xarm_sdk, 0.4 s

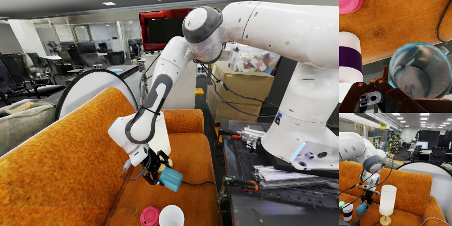R 427 43 169, -62 -2 -79, -20 -96 18, 80. Camera 293 443 718, 23 -86 -46, -97 -24 -4
arm.set_servo_cartesian([427.5, 42.9, 169.1, 167.2, 36.2, -19.3])
arm.set_gripper_position(776)

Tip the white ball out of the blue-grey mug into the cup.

arm.set_servo_cartesian([445.4, 16.1, 106.5, 161.3, 30.9, -12.4])
arm.set_gripper_position(386)
